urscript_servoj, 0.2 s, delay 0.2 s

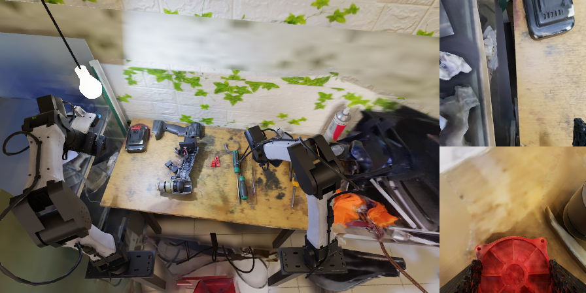R joints 24 119 66 -20 43 63, 411 -259 16, 46 -56 -69, -74 -67 5, 48. L joints 22 91 83 -63 10 32, 338 416 194, 36 -3 -93, -21 -98 -5, 94. Camera -140 7 938, 53 -2 -84, -2 -100 1
servoj([0.4131, 2.0778, 1.1518, -0.3549, 0.7547, 1.0977]) # right
rq_move(124) # right
servoj([0.3853, 1.5805, 1.4446, -1.0917, 0.1721, 0.5637]) # left
rq_move(1) # left

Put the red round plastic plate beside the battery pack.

servoj([0.6207, 1.8439, 1.2787, -0.5453, 0.7116, 0.9218]) # right
rq_move(161) # right
servoj([0.4298, 1.5387, 1.4250, -1.2133, 0.2381, 0.7364]) # left
rq_move(0) # left
